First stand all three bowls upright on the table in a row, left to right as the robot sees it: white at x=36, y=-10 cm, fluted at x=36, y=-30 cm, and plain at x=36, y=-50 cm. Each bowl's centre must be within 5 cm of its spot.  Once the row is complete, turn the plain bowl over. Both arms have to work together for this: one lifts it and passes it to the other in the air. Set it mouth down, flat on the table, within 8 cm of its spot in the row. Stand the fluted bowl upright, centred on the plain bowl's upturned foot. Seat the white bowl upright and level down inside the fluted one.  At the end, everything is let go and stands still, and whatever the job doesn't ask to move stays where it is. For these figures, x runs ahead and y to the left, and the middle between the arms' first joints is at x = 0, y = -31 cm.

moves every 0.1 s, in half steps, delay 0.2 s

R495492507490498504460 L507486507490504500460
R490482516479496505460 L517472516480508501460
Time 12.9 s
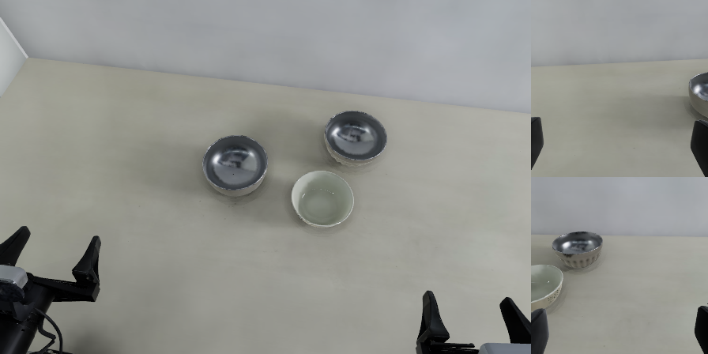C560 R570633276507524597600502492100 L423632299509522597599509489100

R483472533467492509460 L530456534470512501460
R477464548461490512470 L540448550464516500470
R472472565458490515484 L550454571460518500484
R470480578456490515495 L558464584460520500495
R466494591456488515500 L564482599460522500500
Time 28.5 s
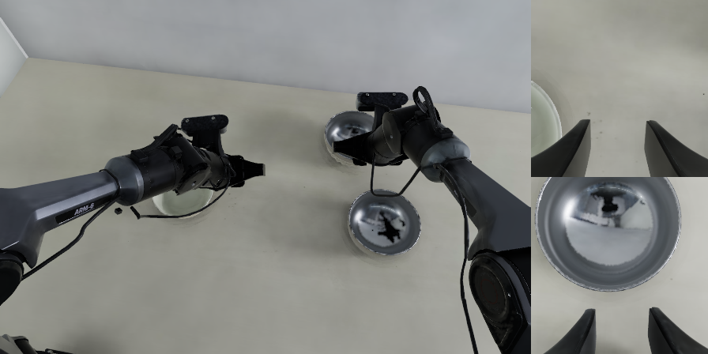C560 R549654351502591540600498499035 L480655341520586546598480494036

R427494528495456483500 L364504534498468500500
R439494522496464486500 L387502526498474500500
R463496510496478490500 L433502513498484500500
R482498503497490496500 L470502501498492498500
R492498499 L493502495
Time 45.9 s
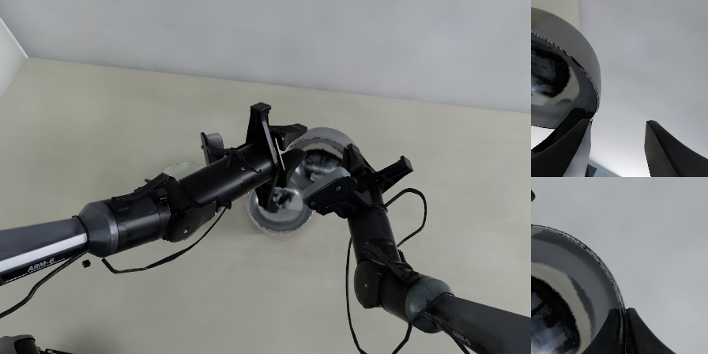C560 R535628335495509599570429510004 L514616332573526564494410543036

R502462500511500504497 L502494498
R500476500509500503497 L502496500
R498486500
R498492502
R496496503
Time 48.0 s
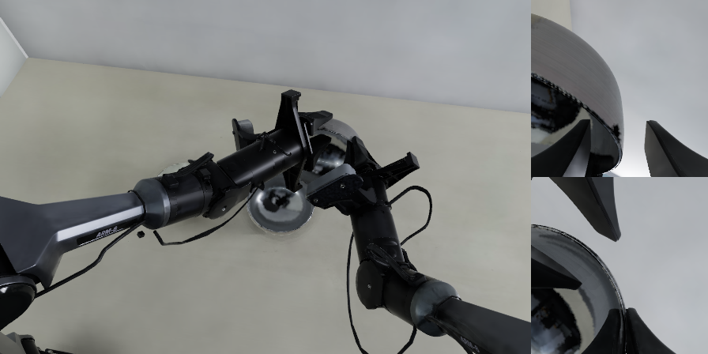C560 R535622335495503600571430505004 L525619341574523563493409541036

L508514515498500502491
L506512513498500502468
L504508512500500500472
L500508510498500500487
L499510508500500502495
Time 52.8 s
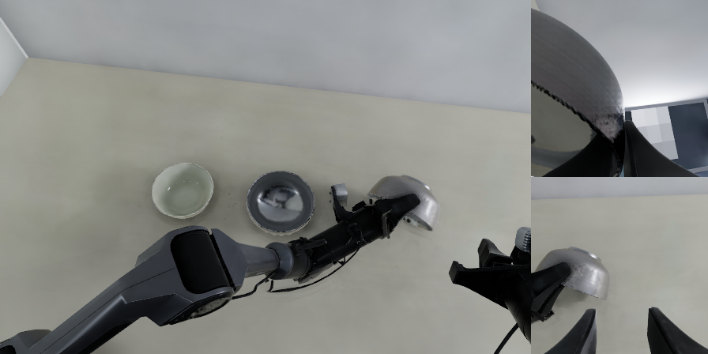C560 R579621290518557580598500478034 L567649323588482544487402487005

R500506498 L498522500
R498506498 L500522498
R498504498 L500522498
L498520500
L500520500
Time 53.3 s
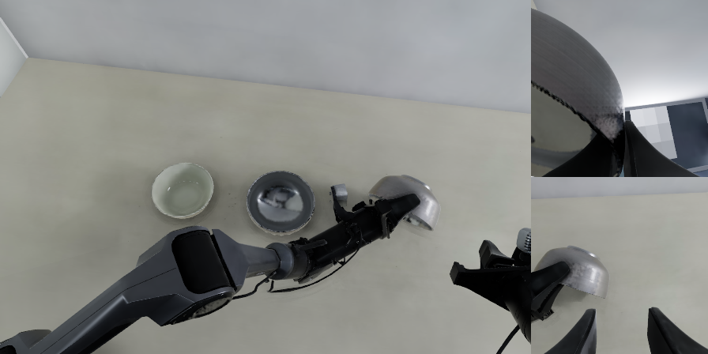C560 R579621290518558580598500478034 L567649323588481543486402486005

L500518500
L498516500
L498516500
L498516500
L500514500
L500514500
L498514500
L500512500
L500512500
L498510500
L500510500
L500510500
L500510500
L500508500
L500508500
L500508500
L500508500
L500504502498500502514
L502502502498498502507
L497508496497498505506
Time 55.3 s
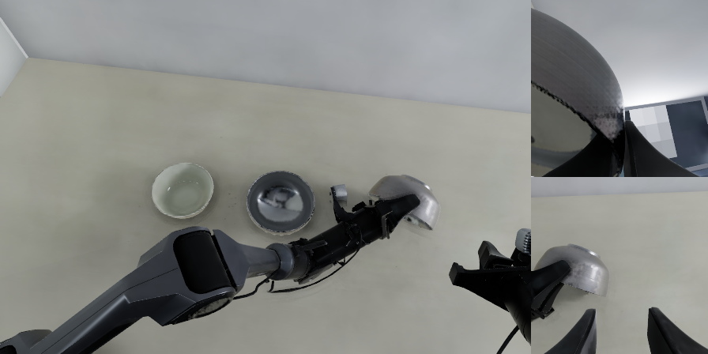C560 R579621289518558579598500478034 L567649323588481543486402485006

L490506489497498505500
L488512486493496509505
L486516486490494512505
L488518488486490516510
L488514490483488521508
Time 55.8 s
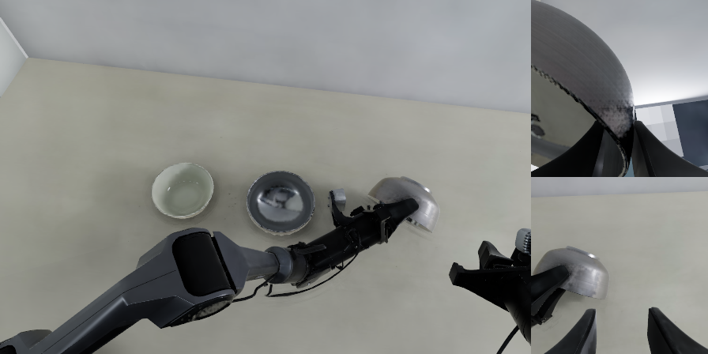C560 R579621289518558579598500478034 L566651321588484544490402485018

L488514490478488526521
L490486487481488521518
L496470486481488519526
L499470484481490519518
L504470485481492519528
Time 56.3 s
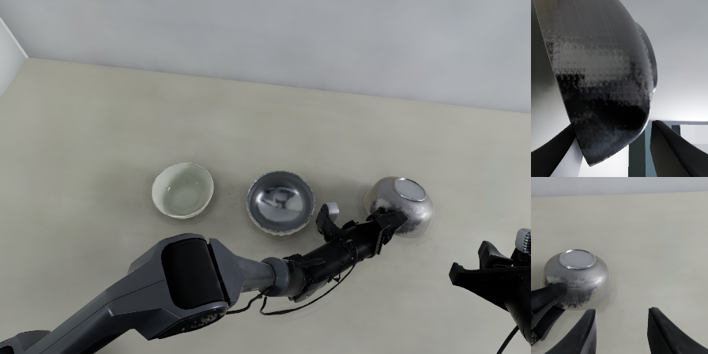C560 R579621289518558579598500478034 L562663318585513551514401502048

L508468489481494519520
L515468492481498519528
L521466495482500517519
L525470494484506515509
L521488491483510519500
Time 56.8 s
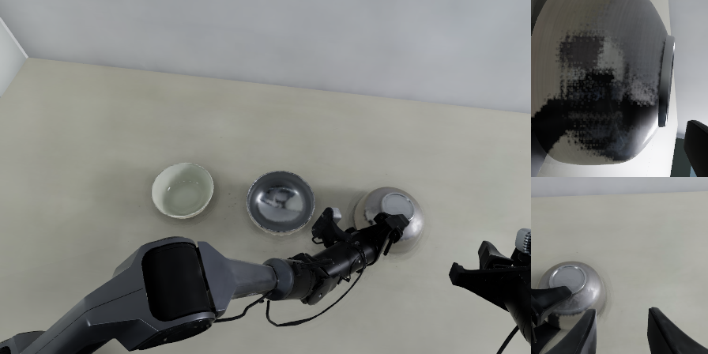C560 R579621289518558579598500478034 L561670315576542550537409520094

L497486482487504510500
L475484470492498503500
L457482462496494499500
L456480463499492496500
L460478468499492494500
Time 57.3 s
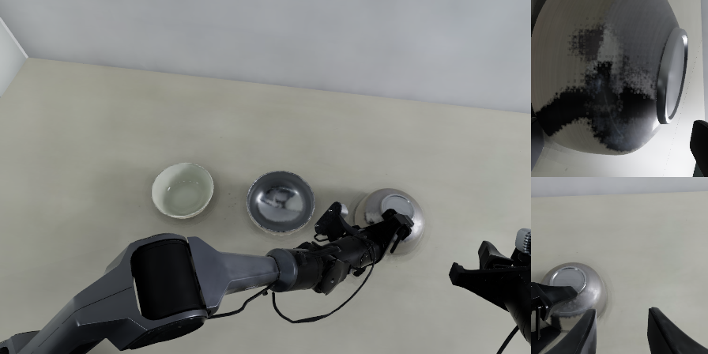C560 R579621289518558579598500478034 L560670313572554543547416527099

L474478480501494492500
L470462478501496492500
L461446472501498494500
L474448478501498494500
L494450489505498491500
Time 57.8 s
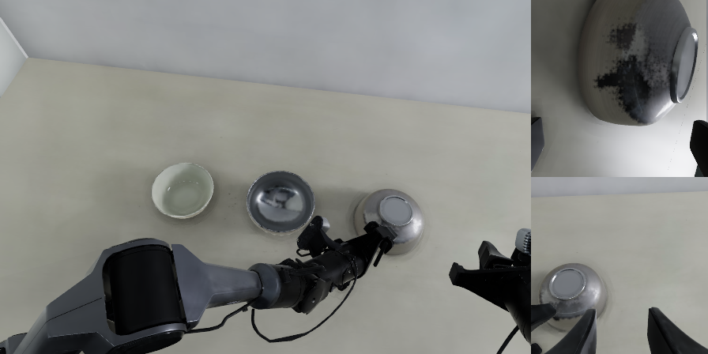C560 R579621289518558579598500478034 L551670307570556545548417530099

L510446500506498487500
L513446504506498487500
L513446506506498487500
L513446506506498485500
L513452506506498487500
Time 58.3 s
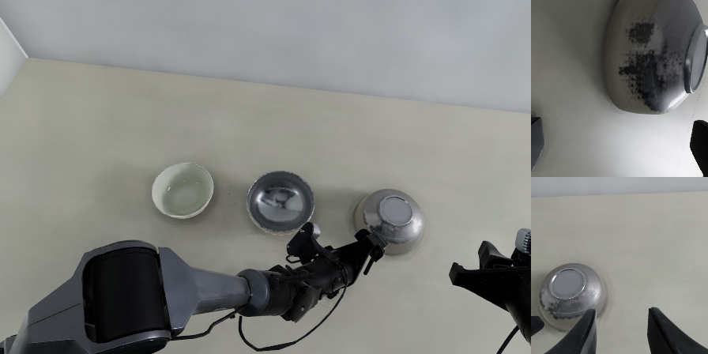C560 R579621289518558579598500478034 L547670304568559543550419531099

L511464506504498489500
L509476507505498493500
L505486505
L505492503
L504494501
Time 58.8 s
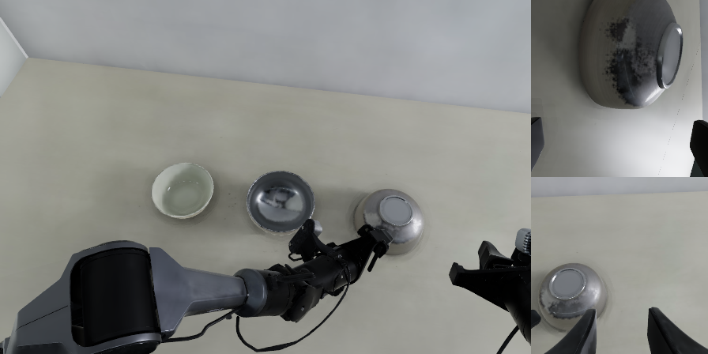C560 R579621289518558579598500478034 L548665304571555545546416530099

L502496502
L502496502
L502496502
hold
hold
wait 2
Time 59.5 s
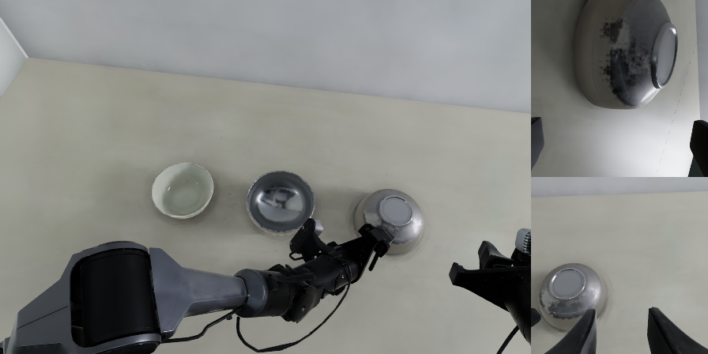C560 R579621289518558579598500478034 L548664304571554546545416529099

hold
R482504525493496507500 L480476499500500502460
R463508548484492517500 L459450498503500506460
R437516575476492524500 L423454541509500519460
R417526588470492527500 L398476583515502532471
R399540591468494527500 L376498613517502542484
R393550588465496524500 L367508620519504544495
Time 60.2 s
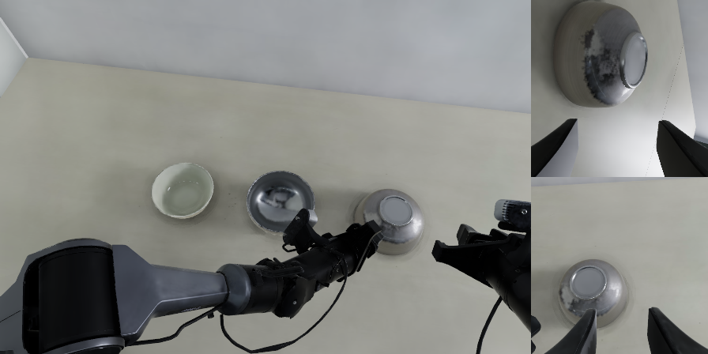C560 R572623298508567574598507483034 L543654307570553548547415525046

R386560575464498518500 L361508607517506544500
R385564565466498514500 L358508598515508544500
R383572551469500509500 L352504587513512544500
R381578543471500507500 L349502579511514543500
R385580529474502502500 L342506562509516541500
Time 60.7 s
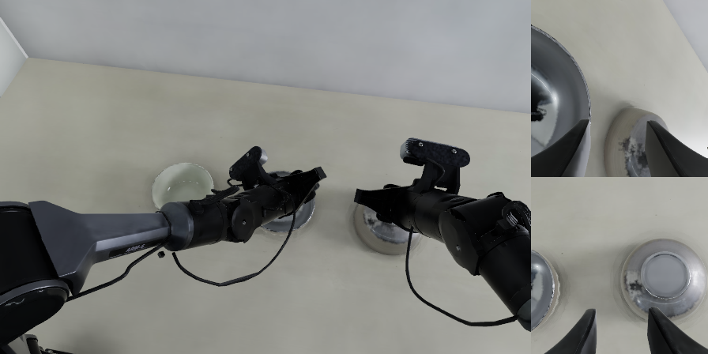C560 R548636316495584554597517483034 L516651333556562556569428511036

R392578519476502500500 L338512550507520541500
R418562509482502499500 L332528529503524542500
R444544503488502498500 L332540513498528541500
R474522500494502499500 L332548490496530537500
R492508499 L336550478495532533500
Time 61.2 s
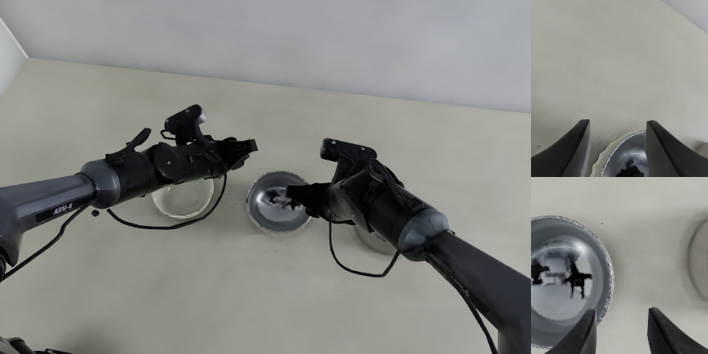C560 R525652321494592539597515481034 L483649347543571556586449497036

L342544461496538527500
L348538449498540523500
L380528444500536514500
L410520444501532508500
L455514459500522500500
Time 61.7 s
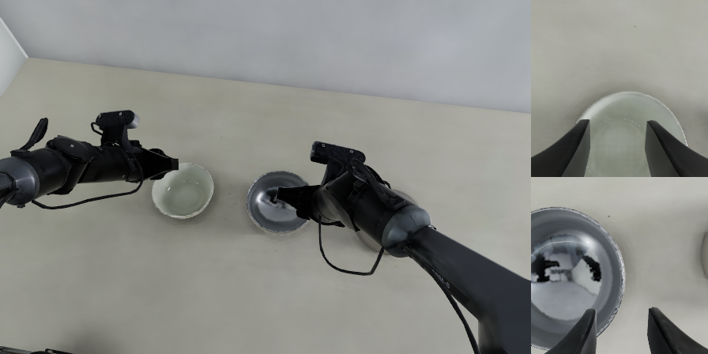C560 R523654321494593537597514480034 L447656345537579549593470478036

L487510472497512496500
L505508481495506495500
L507510483493502495500
L507510483493502495500
L507510483493500495500
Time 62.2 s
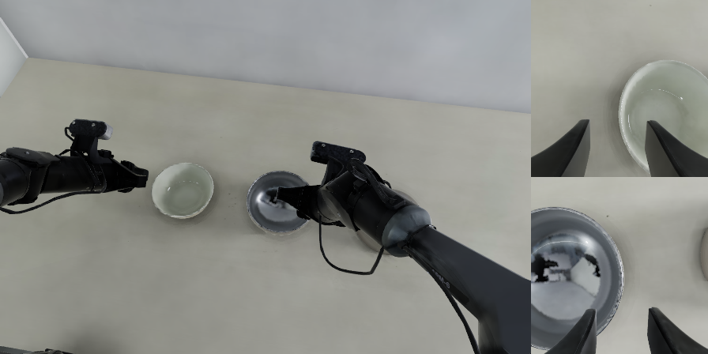C560 R523654321494593537597514480034 L438656341539579548591475466036

L508508487493500495500
L505506491
L501502496
hold
hold
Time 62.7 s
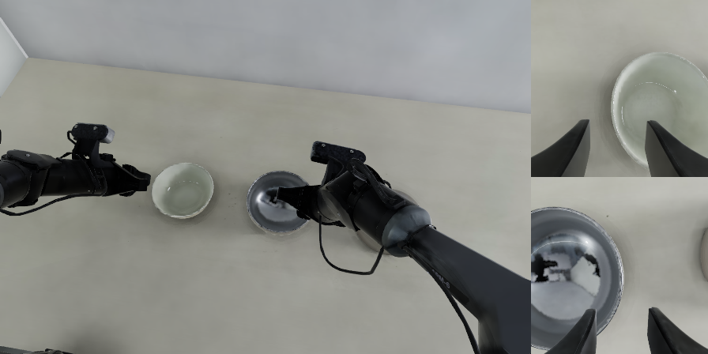C560 R523654321494593537597514480034 L439657339541579545590473466036

hold
hold
R502518510
R503538520
R502552526
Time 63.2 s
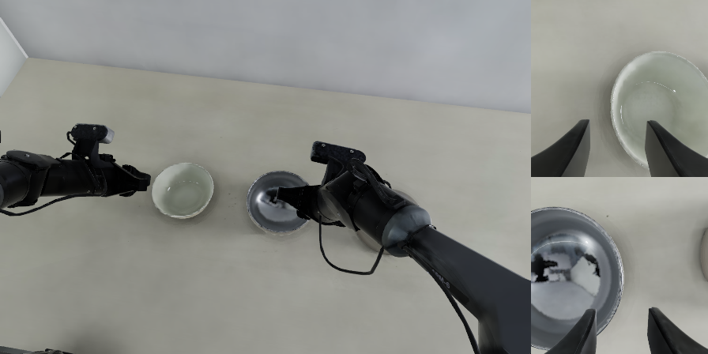C560 R523654321495593537597514480034 L439657339541579545590472467036

R502550528
R502544524
R501530518
R500526514
R500522512
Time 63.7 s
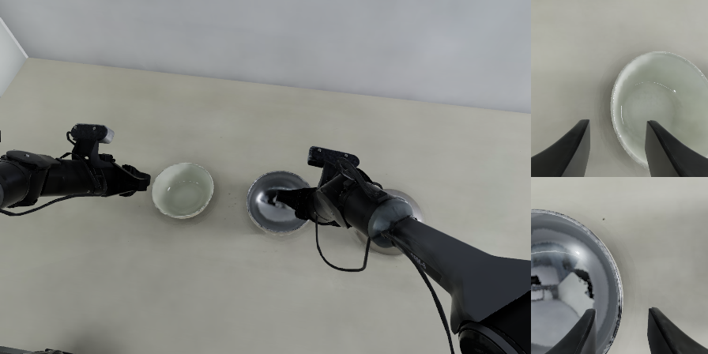C560 R523663325495593536597513480034 L439657339541579545590472467036

R502520512
R502518512
R502518512
R502514510
R502512510502500502492
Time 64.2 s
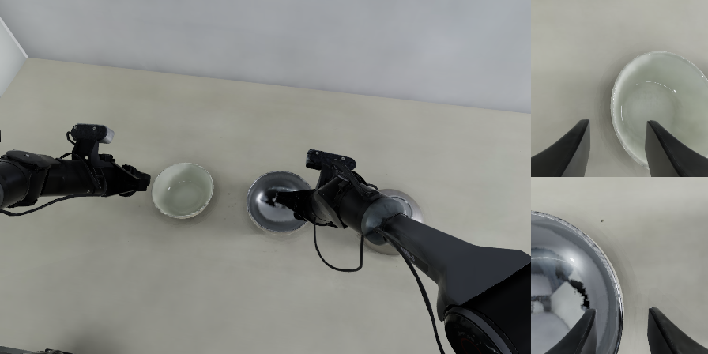C560 R523668326495593536597513480034 L439657339541579545590472467036

R502510510502500502492
R501506508502500502469
R501504506502500502472
R501500506502500502488
R501500506
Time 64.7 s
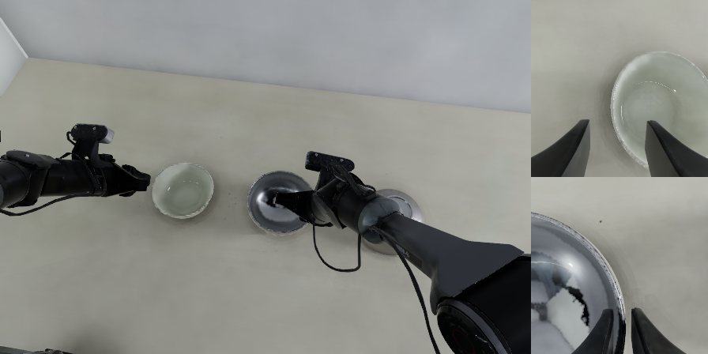C560 R523670327495593536597513480008 L439657339541579545590472467036

R501502506
R501502504
R501500504
hold
hold
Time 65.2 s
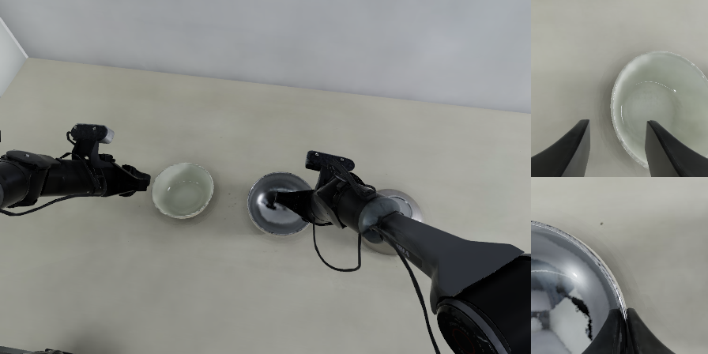C560 R523670327495593536597513480004 L439657339541579545590472467036

hold
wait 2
R506476499
R510454498
R543438493498502498497
R570426493
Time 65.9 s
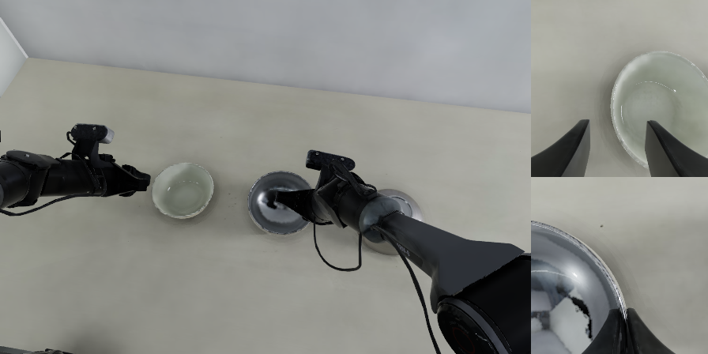C560 R524670328495593536597513481004 L439657339541579545590472467036

R591424489
R603432484498500502497
R604440477
R599442476496498503497
R578450479
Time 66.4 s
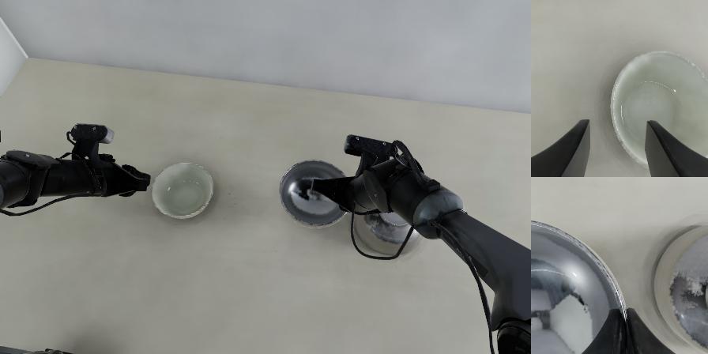C560 R541657327496593536597512480004 L439657339541579545590472467036

R560458482
R530472487
R509480491
R495486493
R493488493
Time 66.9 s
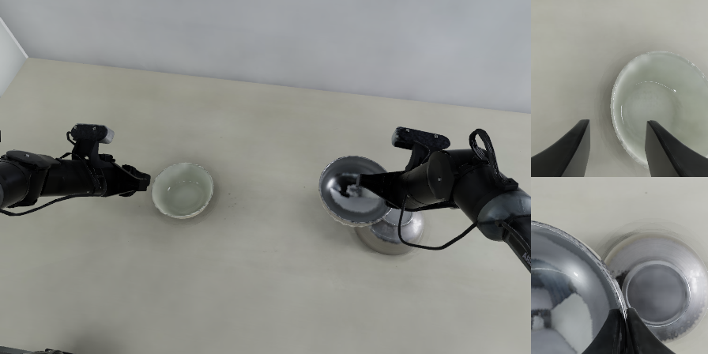C560 R556650325496594534597512480004 L439657339541579545590472467036

R493488495
R493488495
R493490497
R495494497
R498498498
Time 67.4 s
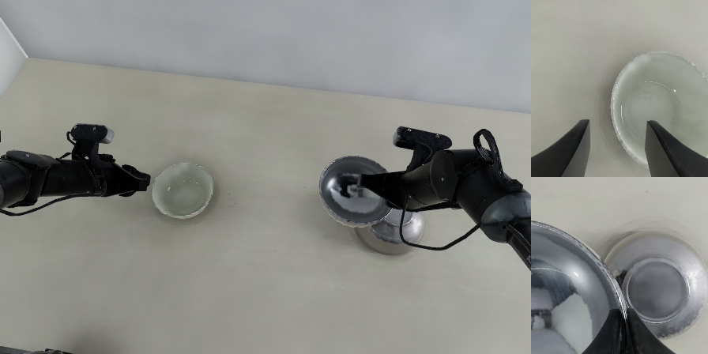C560 R556649324495594534597513480004 L439657339541579545590472467036

hold
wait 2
R522500498
R546500499
R572500497498502498497
R585500497
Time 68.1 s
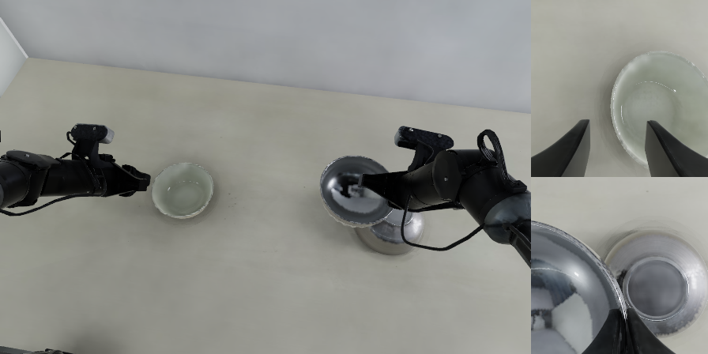C560 R557649324494594534597513480004 L439657339541579545590472467036

R570500497
R562500498
R555502499
R551502500
R543504501
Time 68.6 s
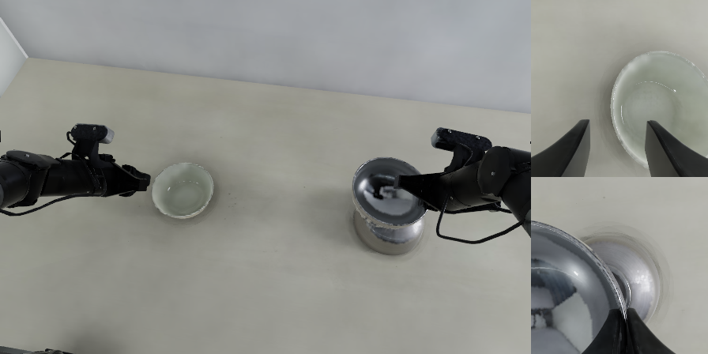C560 R572649323495594533597513479004 L439657339541579545590472467036

R533504503
R521512503
R513518504
R507522505
R507526505
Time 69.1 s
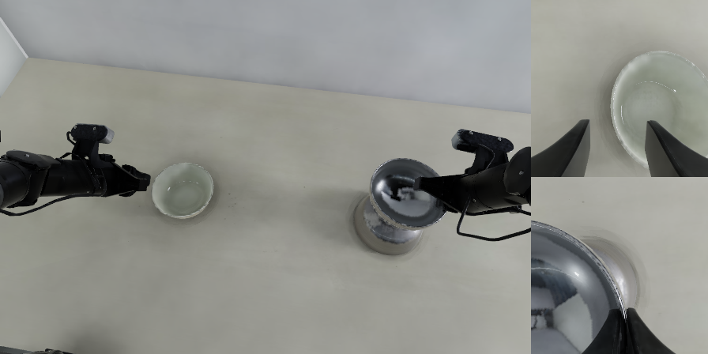C560 R578649322495594534597513480004 L439657339541579545590472467036

R507528505
R509528505
R509522505
R507516505
R507510505
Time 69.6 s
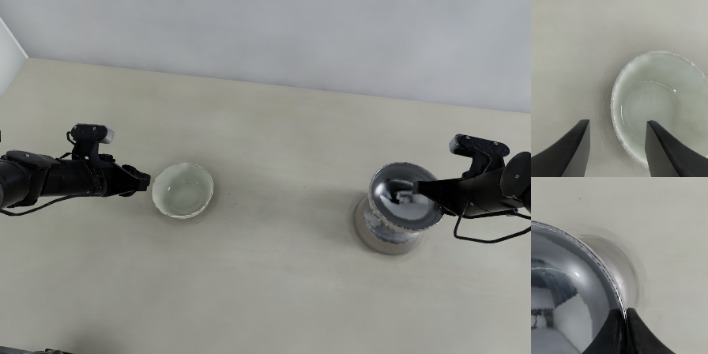C560 R579652322494594534597513480004 L439657339541579545590472467036

R505508503
R505510503
R505510503
R505508503
R502504502
R502504500
